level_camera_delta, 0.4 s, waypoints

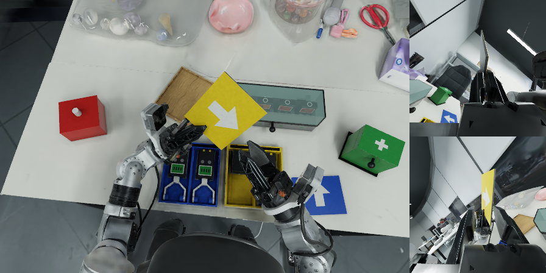R 74 440 136, -55 -35 76, 50 59 64, 31. L -4 466 189, 72 -69 10, -39 -52 -76, 3. Camera 692, 0 94 35, 100 0 0

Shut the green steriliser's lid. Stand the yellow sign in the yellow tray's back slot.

R500500500500500500501 L501497500501500500497
